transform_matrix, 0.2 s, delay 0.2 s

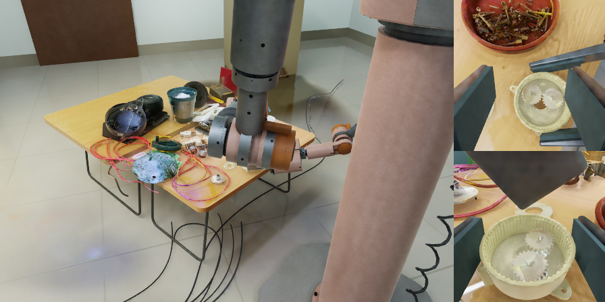R 419 -46 29, 78 56 -27, 58 -81 0, 52. L 436 -38 72, 28 -56 -78, -89 -46 1, 43. Camera -161 687 653, 58 -62 -53, -73 -69 0
right matrix: 0.220 0.581 0.783 0.419 0.159 -0.814 0.559 -0.046 0.962 0.002 -0.272 0.029; gripper: 0.052
left matrix: 0.368 -0.886 0.281 0.436 -0.689 -0.463 -0.557 -0.038 0.624 0.011 -0.781 0.072; gripper: 0.043

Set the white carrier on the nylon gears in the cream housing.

right matrix: 0.224 0.582 0.782 0.416 0.166 -0.813 0.558 -0.047 0.960 0.005 -0.278 0.026; gripper: 0.047
left matrix: 0.630 -0.630 0.454 0.444 -0.503 -0.776 -0.381 0.047 0.592 0.012 -0.806 0.090; gripper: 0.044
